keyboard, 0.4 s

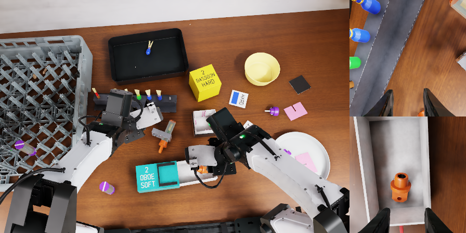R 90 844 180, -31 95 -1, -11 -3 99, 33. L -125 849 320, 21 85 48, 40 37 -84, 28. Camera 915, -1 93 36, 100 1 0

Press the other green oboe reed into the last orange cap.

R> r1 s1 L> a21 f4 w9 i5 q11 l9
